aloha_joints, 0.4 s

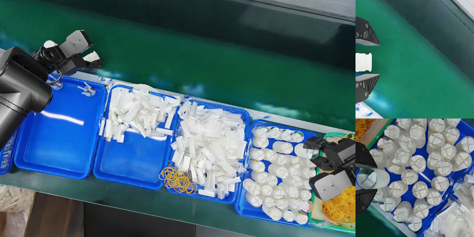R joints -8 -98 25 -75 0 -43 71, 345 -589 184, 0 0 -100, 89 46 0, 38. L joints -75 14 -82 -43 28 40 -35, 680 94 71, 39 -22 -89, -84 -48 -25, 52. Camera 424 -180 920, 3 -1 -100, -1 -100 1
[-1.301, 0.243, -1.425, -0.745, 0.487, 0.700, -0.606, 0.49, -0.137, -1.703, 0.430, -1.303, 0.002, -0.748, 1.238, 0.35]

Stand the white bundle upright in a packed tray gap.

[-1.288, 0.234, -1.427, -0.712, 0.482, 0.671, -0.605, 0.48, -0.132, -1.672, 0.422, -1.291, 0.030, -0.746, 1.234, 0.24]
